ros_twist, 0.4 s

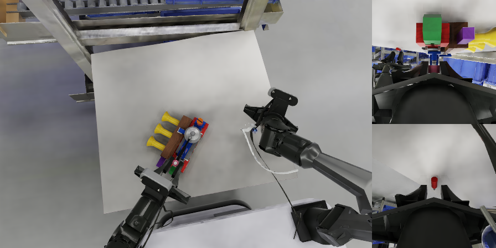R 347 -225 32, 49 -37 -79, 60 80 -1, 27. L 238 95 78, 70 -61 -38, 65 76 -2, 18. Camera 161 84 750, 27 -6 -96, -19 -98 1

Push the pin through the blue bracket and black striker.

right_twist: {linear: {x: 0.004, y: -0.004, z: -0.018}, angular: {x: 0.00, y: 0.00, z: 0.00}}
right_gripper: {position: 0.027}
left_twist: {linear: {x: 0.000, y: 0.000, z: 0.000}, angular: {x: 0.00, y: 0.00, z: 0.00}}
left_gripper: {position: 0.000}
